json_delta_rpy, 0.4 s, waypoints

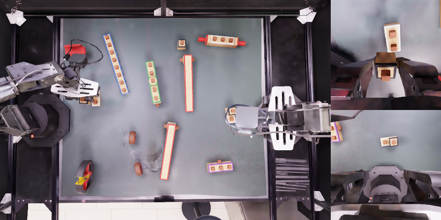R 1 -284 260, 0 -1 -100, 100 0 0, 54. L 75 287 75, -25 1 -97, -10 -100 1, 31. Camera 0 -1 846, 4 -1 -100, -1 -100 1

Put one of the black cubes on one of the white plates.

{"right": {"position": {"x": 0.2, "y": -0.1, "z": 0.0}, "rotation": {"roll": 0.1, "pitch": 0.0, "yaw": 0.0}}, "left": {"position": {"x": 14.1, "y": 2.7, "z": 1.7}, "rotation": {"roll": 0.2, "pitch": 0.3, "yaw": 6.7}, "grip": 0.00}}
